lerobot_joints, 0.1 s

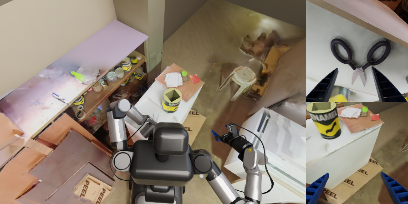R joints 62 -47 -69 -129 57 -58 43, 233 -418 220, 74 30 -60, 38 -93 0, 102. L joints 64 179 64 -134 54 54 142, 291 45 30, 32 -9 -94, 9 99 -7, 66. Camera -125 40 1245, 48 2 -88, 3 -100 0
{"right_j1.pos": 62.0, "right_j2.pos": -47.0, "right_j3.pos": -68.8, "right_j4.pos": -129.5, "right_j5.pos": 57.1, "right_j6.pos": -58.3, "right_j7.pos": 42.6, "right_grip.pos": 100, "left_j1.pos": 63.9, "left_j2.pos": 179.0, "left_j3.pos": 64.2, "left_j4.pos": -134.2, "left_j5.pos": 54.4, "left_j6.pos": 53.8, "left_j7.pos": 142.0, "left_grip.pos": 64}

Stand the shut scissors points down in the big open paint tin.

{"right_j1.pos": 62.0, "right_j2.pos": -47.0, "right_j3.pos": -68.8, "right_j4.pos": -129.5, "right_j5.pos": 57.1, "right_j6.pos": -58.3, "right_j7.pos": 42.6, "right_grip.pos": 100, "left_j1.pos": 69.1, "left_j2.pos": 179.2, "left_j3.pos": 68.8, "left_j4.pos": -133.6, "left_j5.pos": 60.8, "left_j6.pos": 58.5, "left_j7.pos": 152.0, "left_grip.pos": 63}
